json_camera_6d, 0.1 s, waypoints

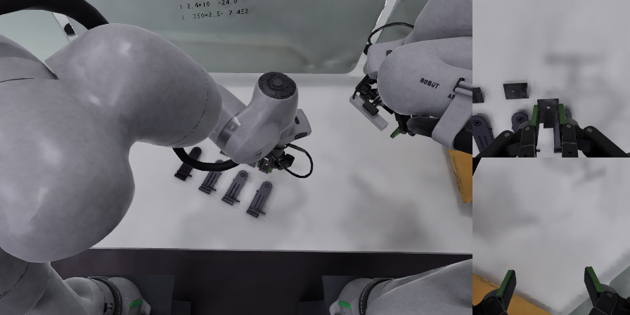R 318 -82 715, 1 43 90, -63 -70 34, 90. L 82 21 870, 2 44 90, 89 40 -22, 27. Camera 849, -1 -43 -90
{"right": {"position": [0.318, -0.082, 0.715], "rotation": [-0.776, 0.571, -0.267, -0.630, -0.700, 0.336], "gripper": 0.090}, "left": {"position": [0.082, 0.021, 0.870], "rotation": [0.460, -0.803, 0.380, 0.888, 0.404, -0.220], "gripper": 0.027}}

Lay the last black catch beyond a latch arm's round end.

{"right": {"position": [0.318, -0.082, 0.715], "rotation": [-0.780, 0.567, -0.265, -0.625, -0.700, 0.345], "gripper": 0.091}, "left": {"position": [0.111, 0.032, 0.900], "rotation": [0.454, -0.804, 0.383, 0.891, 0.407, -0.201], "gripper": 0.000}}
